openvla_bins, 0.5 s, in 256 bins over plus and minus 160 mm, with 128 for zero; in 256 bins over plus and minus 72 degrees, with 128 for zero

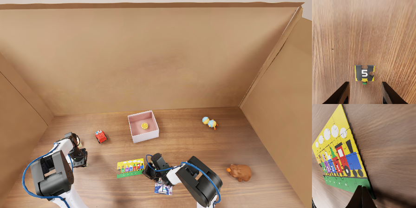R -72 411 851, -69 32 65, 65 67 36, 2. L -442 366 872, 2 71 71, -24 -68 69, 34. Camera 909, -1 -70 -72

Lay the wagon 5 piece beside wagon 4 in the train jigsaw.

128 128 128 128 128 128 8 129 135 133 128 129 129 93
